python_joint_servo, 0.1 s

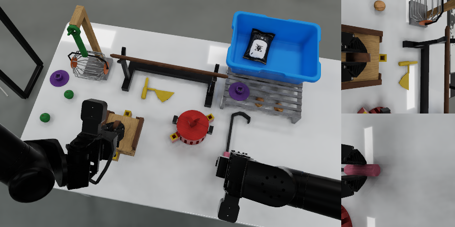R joints -60 -42 106 -109 61 2 65, 367 -116 23, 34 -1 -94, 4 100 0, 20. L joints -110 40 -175 -136 110 -46 49, 387 227 143, 64 -3 -76, -4 -100 0, 14. Camera 142 22 896, 39 7 -92, 18 -98 0
right.servo_j([-1.049, -0.738, 1.850, -1.902, 1.058, 0.026, 1.134])
right.gripper.move(0.020)
left.servo_j([-1.925, 0.701, -3.058, -2.382, 1.926, -0.808, 0.847])
left.gripper.move(0.014)

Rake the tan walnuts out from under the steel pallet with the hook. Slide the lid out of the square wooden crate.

right.servo_j([-1.078, -0.699, 1.807, -1.782, 1.013, -0.062, 1.079])
right.gripper.move(0.006)
left.servo_j([-2.002, 0.780, -3.133, -2.385, 1.788, -0.666, 0.774])
left.gripper.move(0.000)
